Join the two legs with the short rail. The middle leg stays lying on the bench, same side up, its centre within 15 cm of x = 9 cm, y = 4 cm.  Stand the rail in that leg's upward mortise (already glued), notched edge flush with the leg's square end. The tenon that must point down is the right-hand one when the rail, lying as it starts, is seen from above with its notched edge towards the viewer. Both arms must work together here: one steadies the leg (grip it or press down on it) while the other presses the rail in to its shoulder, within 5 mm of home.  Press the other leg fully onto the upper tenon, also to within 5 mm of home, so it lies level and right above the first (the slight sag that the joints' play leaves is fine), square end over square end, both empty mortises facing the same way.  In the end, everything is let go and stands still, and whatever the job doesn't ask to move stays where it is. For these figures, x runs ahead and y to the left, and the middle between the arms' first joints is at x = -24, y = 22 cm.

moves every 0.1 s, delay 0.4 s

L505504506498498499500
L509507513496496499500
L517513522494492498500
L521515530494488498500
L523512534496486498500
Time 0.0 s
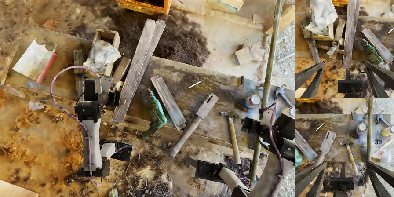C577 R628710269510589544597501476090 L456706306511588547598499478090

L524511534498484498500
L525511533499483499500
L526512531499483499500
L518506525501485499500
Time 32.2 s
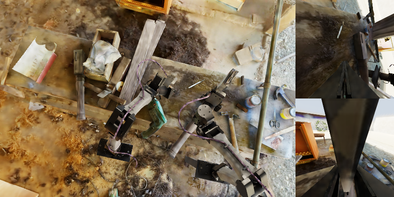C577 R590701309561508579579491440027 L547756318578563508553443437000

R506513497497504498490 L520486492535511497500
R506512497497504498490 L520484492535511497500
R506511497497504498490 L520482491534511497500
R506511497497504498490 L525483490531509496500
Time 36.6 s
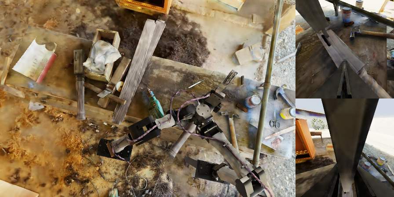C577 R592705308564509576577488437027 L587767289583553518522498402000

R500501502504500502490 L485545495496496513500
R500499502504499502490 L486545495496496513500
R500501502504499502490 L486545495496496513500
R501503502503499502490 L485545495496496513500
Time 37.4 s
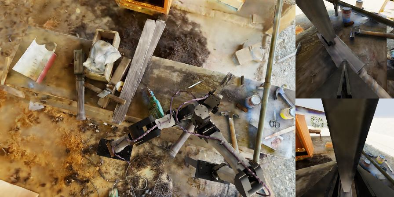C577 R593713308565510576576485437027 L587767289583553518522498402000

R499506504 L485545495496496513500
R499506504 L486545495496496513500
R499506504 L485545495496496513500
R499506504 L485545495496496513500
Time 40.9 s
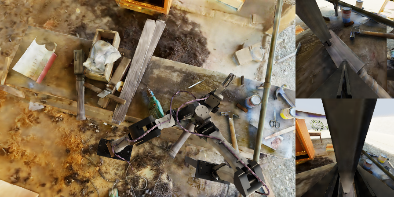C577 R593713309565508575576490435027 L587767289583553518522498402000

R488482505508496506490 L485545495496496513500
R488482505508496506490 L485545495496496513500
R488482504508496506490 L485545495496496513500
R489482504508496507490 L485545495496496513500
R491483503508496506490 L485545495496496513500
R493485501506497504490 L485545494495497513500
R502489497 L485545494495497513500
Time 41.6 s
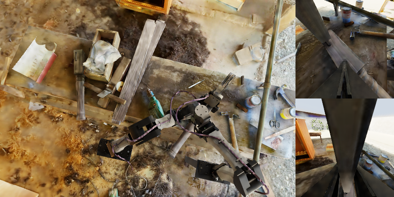C577 R593713309565508575576490435027 L587767290583553518522499402000

R506491495499503498490 L485545494495497513500
R507491494499504497490 L485545494495497513500
R507491494498504496490 L485545494495497513500
R508491494498505495490 L485545494496497513500
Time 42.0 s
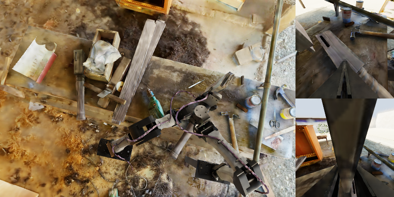C577 R588711312559507581581502441027 L587767290583552518522499403000

R508491494498505495490 L485545494496497513500
R508491494498505495490 L485545494495497513500
R508491494498505495490 L485545494495497513500
R508491494498505495490 L485545494495497513500
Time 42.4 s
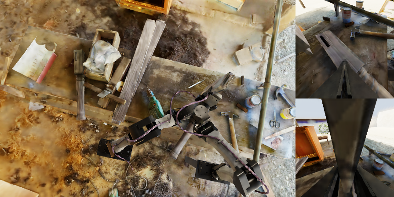C577 R588711312558507581581504442027 L587767290583552518522499403000

R508491494498505496490 L485545494495497513500
R507493494498504496490 L485545494495497513500
R505495495499503497490 L485545494496497513500
R504497496498502498490 L485545494496497513500
R504497496 L485545494495497513500
R504497496 L485545494495497513500
R504497496 L485545494495497513500
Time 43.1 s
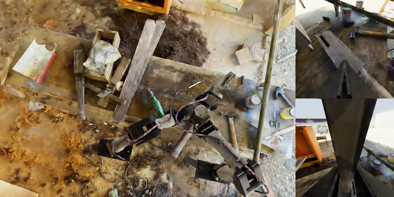C577 R589710311560507580580501440027 L587767290583552518522499403000

R506498496498501498490 L485545494496497513500
R507499495497501497490 L485545494495497513500
R510500494495501495490 L485545494495497513500
R511502493493501494490 L485545494495497513500
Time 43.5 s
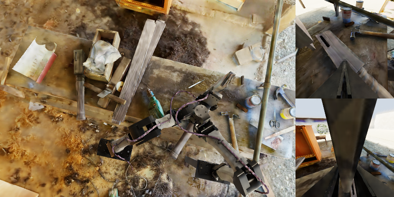C577 R589710311560507579580500439027 L587767290583552518522499403000

R511502493493500494490 L485545494496497513500
R512502493493500494490 L485545494496497513500
R512503493494500495490 L485545494495497513500
R510504493495500496490 L485545494495497513500
R508505494495500496490 L485545494495497513500
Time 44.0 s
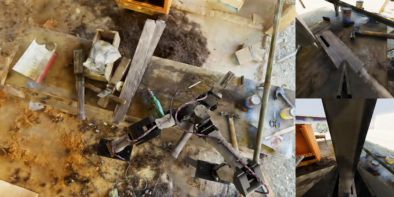C577 R589710311560507579580497440027 L587767290583552518522499403000

R507506494495500497490 L485545494495497513500
R507506494496500497490 L485545494496497513500
R508505494496500497490 L485545494496497513500
R507505494496500498490 L485545494495497513500
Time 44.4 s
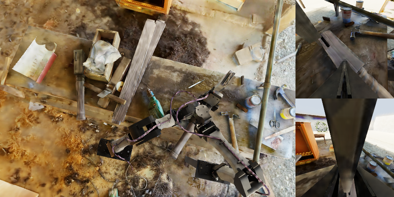C577 R590709311561507579579494440027 L587767290583552518522499403000

R507505494497500498490 L485545494495497513500
R507505494497500498490 L485545494495497513500
R507504494497500498490 L485545494495497513500
R507504494497500498490 L485545494495497513500
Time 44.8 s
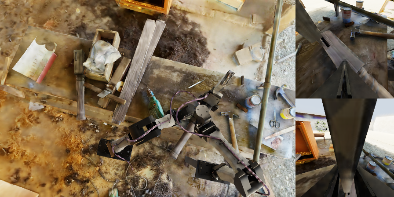C577 R590710311561508579579492440027 L587767290583552518522499403000

R507504494497500498490 L485545494496497513500
R507504494497500498490 L485545494496497513500
R507504494497500498490 L485545494495497513500
R507504495497501498490 L485545494495497513500
R505503497 L485545494495497513500
R502503499 L485545494495497513500
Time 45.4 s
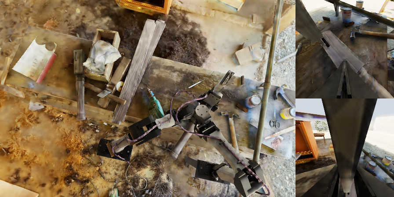C577 R590710311561508579579492440027 L587767290583552518522499403000

R501502499 L485545494496497513500
R501502499 L485545494496497513500
L485545494495497513500
L485545494495497513500
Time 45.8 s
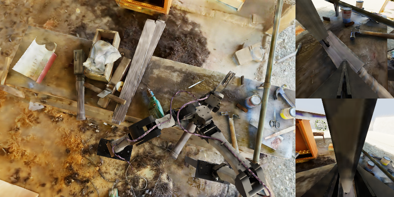C577 R592710309561508579579490440027 L587767290583552518522499403000

L485545494495497513500
L485545494496497513500
L485545494495497513500
L485545494495497513500
L485545494495497513500
L485545494496497513500
L485545494496497513500
L485545494495497513500
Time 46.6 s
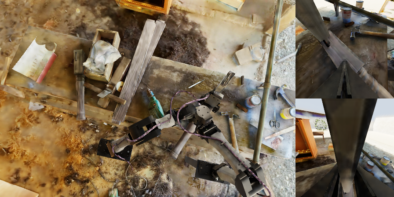C577 R592711309561509579579489440027 L587767290583552518522499403000

R500502500 L485545494495497513500
R500505501 L485545494495497513500
R500507501 L485545494496497513500
R500508502 L485545494496497513500
R499509503 L485545494495497513500
R499507503502499501490 L485545494495497513500
R498506504 L485545494495497513500
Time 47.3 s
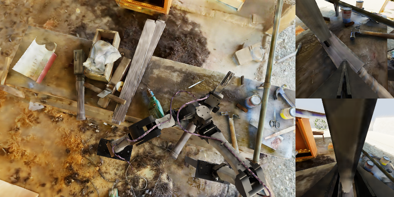C577 R592712309561509579579488440027 L587767290583552518522499403000

R498505504 L485545494495497513500
R498505504 L485545494496497513500
R498505504 L485545494496497513500
R497506504 L485545494495497513500
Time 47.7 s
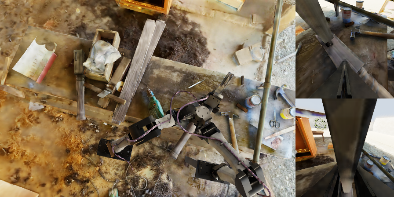C577 R592713309561509578579488440027 L587767290583552518522499403000

R497506504 L485545494495497513500
R497505504 L485545494495497513500
R498505504 L485545494495497513500
R498506504 L485545494496497513500
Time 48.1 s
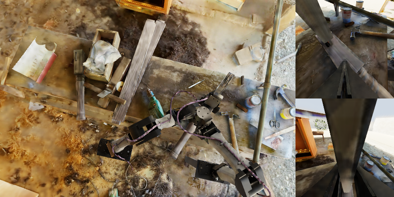C577 R593713309561509579579488440027 L587767290583552518522499403000

R497505504 L485545494496497513500
R497505504 L485545494495497513500
R497506504 L485545494495497513500
R497506504 L485545494495497513500
R497505504 L485545494495497513500
R497506504 L485545494496497513500
R497505504 L485545494496497513500
R498505504 L485545494495497513500
R497505504 L485545494495497513500
R497505504 L485545494495497513500
R497505504 L485545494495497513500
R497505504 L485545494496497513500
R497506504 L485545494496497513500
R498505504 L485545494495497513500
R498505504 L485545494495497513500
R498505503 L485545494495497513500
R498505503 L485545494495497513500
R498508503 L485545494496497513500
R498510502498499499490 L485545494496497513500
R498512501497499499490 L485545494495497513500
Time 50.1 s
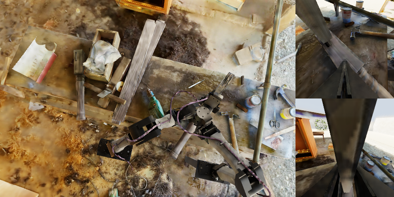C577 R592713309561508579579489440027 L587767290583552518522499403000

R497515501496498499490 L485545494495497513500
R495514502497498500490 L485545494495497513500
R493512504498497501490 L485545494495497513500
R491511505499496502490 L485545494495497513500
R489510507500496503490 L485545494496497513500
R488508508502495504490 L485545494496497513500
R487507509503495505490 L485545494495497513500
R487506509503495506490 L485545494495497513500
R487505509503495506490 L485545494495497513500
R489506507502495505490 L485545494496497513500
R490508505502495505490 L485545494496497513500
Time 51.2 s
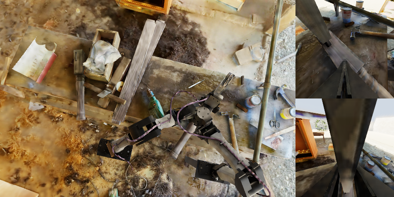C577 R592713309561508579579490440027 L587767290583552518522499403000

R492511503501494505490 L485545494495497513500
R495514500499494506490 L485545494495497513500
R496517497498493506490 L485545494495497513500
R496516495497493505490 L485545494495497513500
R496519494496492504490 L485545494495497513500
R496522494493492502490 L485545494495497513500
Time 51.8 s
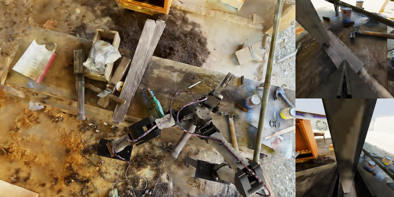C577 R592714309560508580580491441027 L587767290583552518522499403000

R495523494492492501490 L485545494495497513500
R493524495490492499490 L485545494495497513500
R491524497490492498490 L485545494496497513500
R489525499489492497490 L485545494496497513500
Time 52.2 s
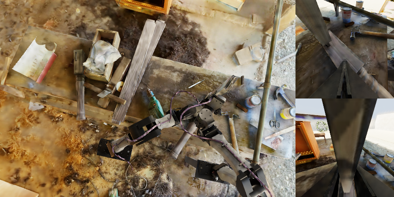C577 R595714307559509580580498441027 L587767290583552518522499403000

R492526502487493497490 L485545494495497513500
R495528504484494498490 L485545494495497513500
R499530506482495498490 L485545494495497513500
R500532508480495498490 L485545494495497513500
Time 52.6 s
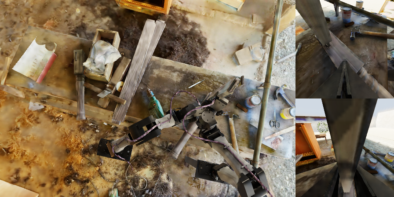C577 R596714306559509581581500441027 L587767290583552518522499403000

R500534507480495498490 L485545494495497514500
R500536507479496498490 L485545494495497514500
R500539505480496497490 L485545494495497514500
R500541504480497497490 L484545494496496513500
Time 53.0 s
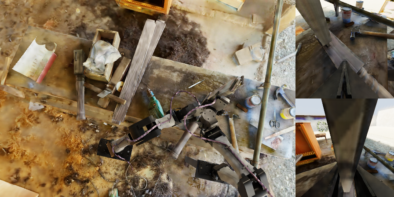C577 R598715307558512580581501441027 L587767290583552518522499403000

R500543503480497497490 L484545494496496513500
R500543503480497496490 L484545494496496513500
R499539501481497496490 L484545494495496514500
R499539500481497496490 L484545494495496514500
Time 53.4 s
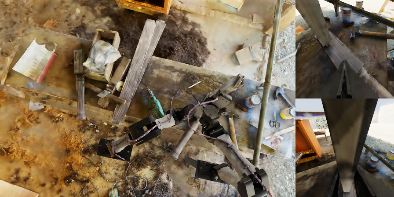C577 R600716309558517580581502441027 L587767290583552518522499402000

R501541500480498496490 L484545494495497514500
R501542500480498496490 L484545494495497514500
R501543499480498496490 L484545494495496514500
R502544498480498496490 L484545494495496514500
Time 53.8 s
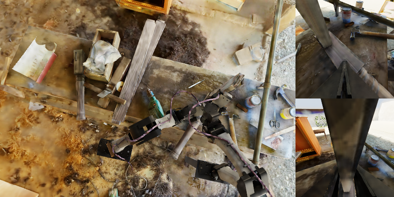C577 R601718310557520579581502441027 L587767290583552518522499403000

R501544498481498496490 L484545494495497514500
R501544497481498495490 L484545494495497514500
R500544497481498495490 L484545494495496514500
R500544497481498495490 L484545494495496514500
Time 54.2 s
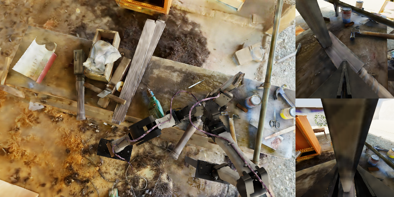C577 R601718311557522579581502441027 L587767290583552518522499403000

R500544497481498495490 L484545494495496514500
R500544497481498495490 L484545494495496514500
R501544497481498495490 L484545494495496514500
R501543496482498495490 L483546494495496514500
R501543495482498495490 L484544494496497513500
R501543495482498495490 L484544495496497513500
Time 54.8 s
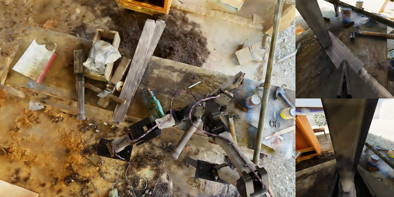C577 R601718311557523579581502441027 L587767290583552518522499403000

R501560491478497494490 L484544494496497513500
R501578487475497493490 L484544494496497513500
R502589484473496492490 L484544494496497513500
R502599481470496491490 L483544494496497513500
R501595482469496492490 L483544494495497514500
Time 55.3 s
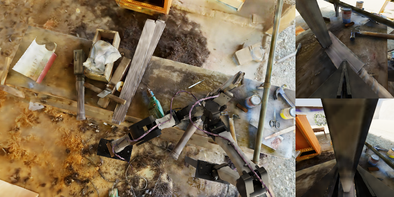C577 R601718311557523579581501441027 L587767290583552519523499403000

R500593483468496493490 L483545494495497514500
R499592484467496493490 L483544494495497514500
R498593484466496493490 L484544494496497513500
R497594485465496492490 L484544494496497513500
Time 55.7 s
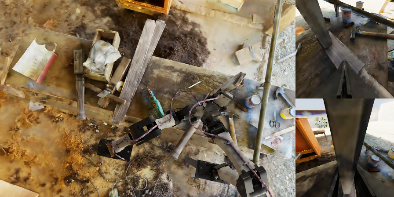C577 R602718311558518579580503441027 L587767290583552519523499403000

R495593486465496492490 L483544494496497513500
R494593486464496491490 L483544494495497514500
R494593486464495491490 L483545494495497514500
R496593484465495493490 L483545494495497514500
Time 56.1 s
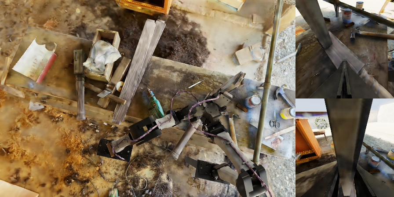C577 R602718311558517579580502441027 L587767290584552519523499403000

R498593482466495494490 L483544494496497514500
R499593481466495495490 L483544494496497514500
R500594480466495495490 L483544494495497514500
R500566485475497497490 L483544494495497514500
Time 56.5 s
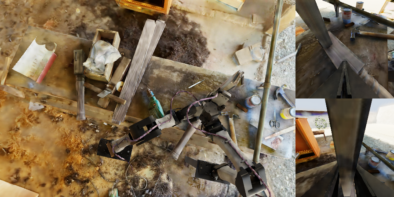C577 R601718312559516579580500440027 L587767290584552519523499403000

R499538490484498500490 L483544494495497514500
R499520494490499502490 L483544494496497514500
R498500498496500503490 L483544494496497513500
R498501498496500503490 L483544494495497513500
R498503498496500502490 L483544494495497513500
R497504498496499502490 L483544493495497514500
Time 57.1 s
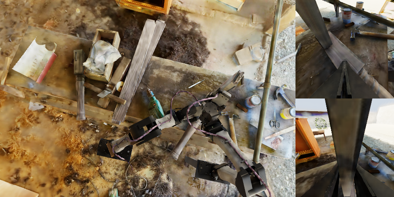C577 R601718312559516579580500440027 L587767290583552519523499403000

R497504498497499502490 L483544494495497514500
R497504498497499501490 L483544494495497514500
R497504498497499501490 L483544494495497513500
R497504498497499501490 L483544494495497513500
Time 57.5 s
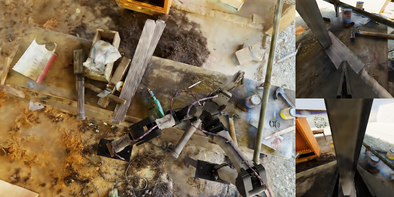C577 R601718312559518578580500440027 L587767290583552519523499403000

R497504498497499501490 L483544494495497513500
R497504498497499501490 L483544494495497514500
R497504498497499501490 L483544494495497514500
R497504498497499501490 L483544494495497514500
R498504498497499501490 L483544494496497513500
R499504498 L483543494496497513500
R499504498 L483544494495497513500
R499504498 L483544494495497514500
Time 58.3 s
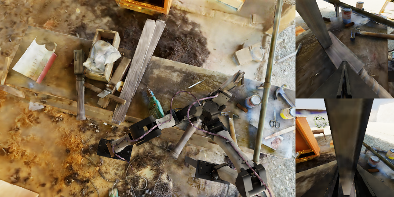C577 R601718312559519578580500440027 L587767290583552519523499403000

R499504498 L483545494495497514500
R499504498 L483544494495497514500
R499504498 L484544494495497513500
R499504499 L484544494495497513500
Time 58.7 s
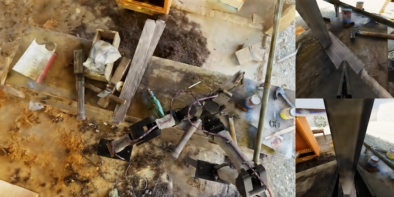C577 R601718312559520578580501440027 L587767290583552519523499403000

R499503499 L483544494496497513500
R499503499 L484543494496497513500
R499503499 L483544494496498514500
R499503500 L483544493495497514500
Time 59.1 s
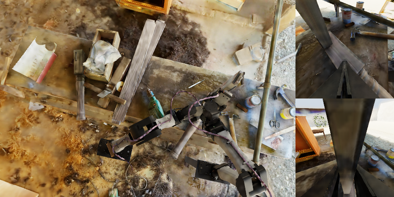C577 R601718312559520578580501440027 L587767290583552519523499403000

R499504500 L483544494495497514500
R499503500 L483544494496498513500
R499537492487497497490 L483544494496498514500
R499571485476495495490 L483543494496497513500
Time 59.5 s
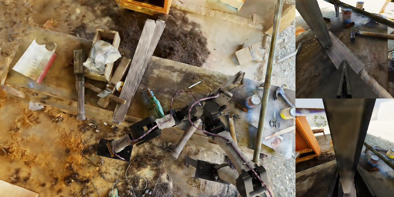C577 R601718311559521578580501440027 L587767290583552519523499403000

R499592480469494493490 L483544494496497513500
R499612476461493491490 L483544494496498513500
R499611477461493491490 L483544493495498514500
R499605477462493491490 L483544493495497514500
R497604479462492491490 L483544493495498514500
R495604480463492491490 L483544494495498514500
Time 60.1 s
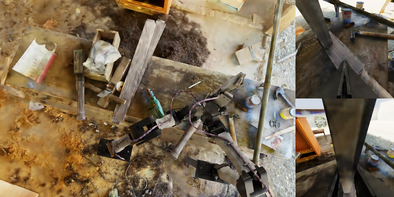C577 R602718310558520579580503440027 L587767290584551519523499403000

R493603483463492490490 L483543494495497514500
R491602485463492490490 L483544493495497514500
R489601487463492490490 L483544493495498514500
R489600489464491491490 L483544494495498514500
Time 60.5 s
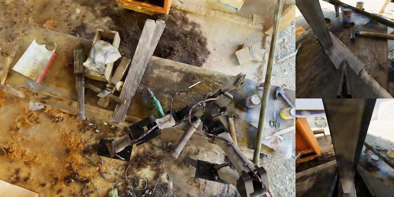C577 R602718310558520579580503440027 L587767290584551519523499403000

R489599490464491492490 L483544494495497514500
R489595489466491493490 L483544493495498514500
R490596489465491493490 L483544493495498514500
R491596489465491494490 L483544493495498514500
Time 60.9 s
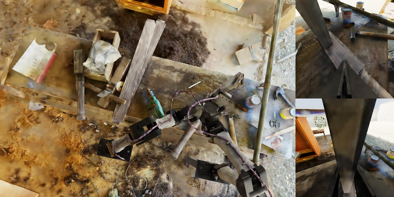C577 R601719311559520578580501440027 L587767290584551519523499403000

R494597487465491495490 L483544493495498514500
R496597485465492495490 L482545493495498514500
R498598483465492495490 L483544493495498514500
R499599481465492495490 L483544493495498514500
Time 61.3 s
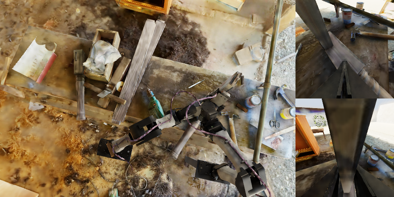C577 R600719312559520578580499440027 L588767290584551519523499403000

R499599481465492495490 L483544493495498514500
R498597482465492496490 L483544493495498514500
R498597483465492495490 L483544493495498514500
R498597483465492495490 L483544493495498514500
R497597483465491495490 L483544493495498514500
R497597483465491495490 L483544493495498514500
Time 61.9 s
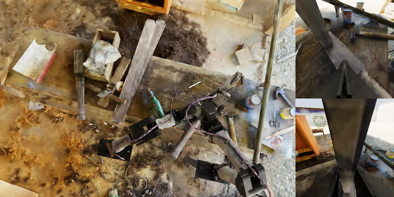C577 R600720311559520578580499439027 L588767290584551519523499403000

R497597483465491495490 L483544493495498514500
R497597483465491495490 L483544493495498514500
R497597483465491495490 L483544493495498514500
R497597483465491495490 L483544493495498514500
R498567487475494497490 L483544493495498514500
R500538492486496499490 L483544493495498514500
R501518496493498500490 L483544493495498514500
R502497500501500500490 L483544493495498514500
R501498501 L483544493495498514500
L483544493495498514500
L483544493495498514500
L483544493495498514500
